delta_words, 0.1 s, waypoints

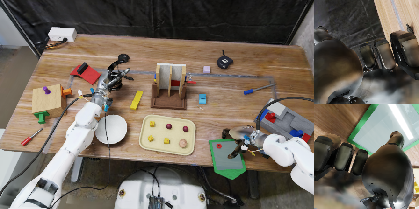R 306 880 317, -26 95 -17, 1 -17 -99, 79, tips -6 -114 247, -7 -208 248, 13 -139 144, 30 -147 139, 45 -146 122. L -134 742 632, 89 -16 43, -30 49 82, 95, tips -53 107 239, -57 218 239, -17 145 149, 0 151 138, 18 158 128. Camera 900, 0 86 52, 100 0 0

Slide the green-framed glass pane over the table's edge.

R left 1 up 28 tipaway 0 close 1i500499500
